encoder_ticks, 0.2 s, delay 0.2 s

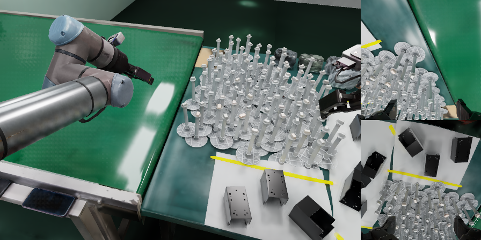R joints 44 -125 110 -93 -70 -42, 377 -365 405, 47 2 -88, -2 100 1, 87. L joints 71 -83 103 -148 -107 8, 642 145 301, 47 -47 -75, 57 81 -15, 88. Camera -65 -24 792, 72 4 -69, 6 -100 0
2551,621,3294,986,1255,1570,87,2855,1106,3217,363,835,2141,88

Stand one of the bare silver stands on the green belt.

2551,621,3294,986,1255,1570,87,2842,1363,3163,90,683,2276,88
